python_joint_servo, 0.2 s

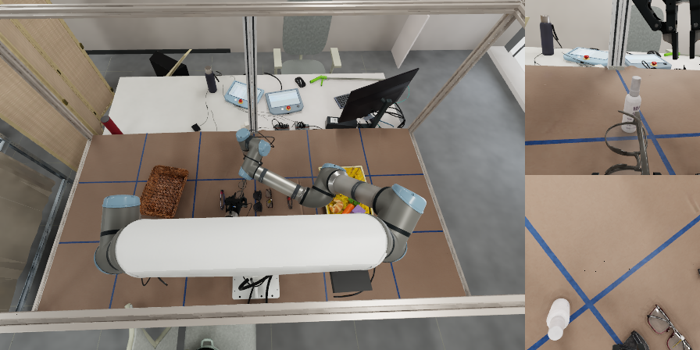R joints 42 -17 56 -109 117 86, 587 -19 175, -15 -20 -97, -57 -78 25, 19. L joints -9 -118 -86 -139 -36 -64, 448 91 91, 88 -20 -44, -18 -98 8, 49. Camera -163 -16 1585, 45 -3 -89, -4 -100 1
right.servo_j([0.725, -0.292, 0.975, -1.908, 2.045, 1.505])
right.gripper.move(0.019)
left.servo_j([-0.159, -2.063, -1.499, -2.433, -0.622, -1.113])
left.gripper.move(0.049)

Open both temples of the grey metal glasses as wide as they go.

right.servo_j([0.725, -0.292, 0.975, -1.907, 2.045, 1.505])
right.gripper.move(0.018)
left.servo_j([-0.318, -2.146, -1.328, -2.876, -0.983, -0.758])
left.gripper.move(0.009)
